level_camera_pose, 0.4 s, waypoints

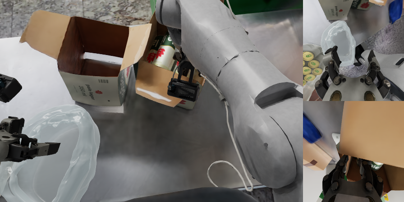R 114 721 354, 20 98 -7, -91 22 35, 30. L -223 581 137, 45 84 29, 86 -34 -37, 87. Camera 912, 0 94 35, 100 0 0
R529680339520598493409522535030 L444645284545584529586466463087

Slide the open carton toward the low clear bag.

R529683338521598492409522535030 L444645284545584529586466463086
